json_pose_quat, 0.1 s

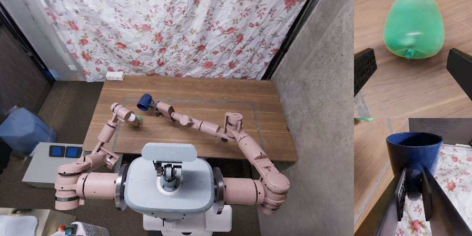R 622 166 162, 53 81 -23, 3 26 97, 16. L 541 304 57, 28 -10 -95, -31 -95 0, 81. Camera -176 -22 1248, 54 1 -84, 4 -100 1
{"right": {"position": [0.622, 0.166, 0.162], "rotation": [0.210, 0.182, 0.764, 0.582], "gripper": 0.016}, "left": {"position": [0.541, 0.304, 0.057], "rotation": [0.025, 0.976, -0.155, 0.149], "gripper": 0.081}}

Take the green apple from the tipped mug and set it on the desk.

{"right": {"gripper": 0.000}, "left": {"position": [0.538, 0.309, 0.090], "rotation": [0.025, 0.976, -0.154, 0.153], "gripper": 0.082}}
